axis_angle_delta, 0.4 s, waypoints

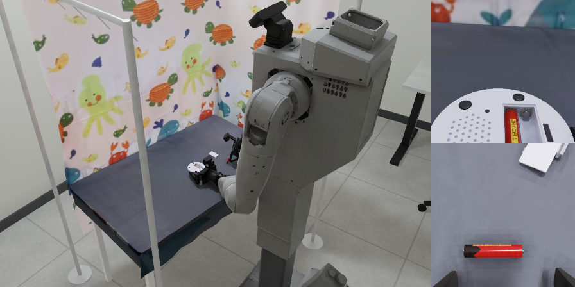R 460 -304 31, 48 20 -85, 39 -92 1, 64. L 541 -104 38, 98 -14 -11, -14 -99 3, 89. Base. Camera -483 1163 1309, 48 -67 -56, -81 -58 0

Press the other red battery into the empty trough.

right position: 0.5 1.4 -1.1; rotation: 0.91 -0.15 0.39 0.9; gripper: 6.4
left position: 0.0 0.1 -0.4; rotation: 0.01 0.17 -0.99 0.3; gripper: 8.3
base: 0.0 0.0 0.0
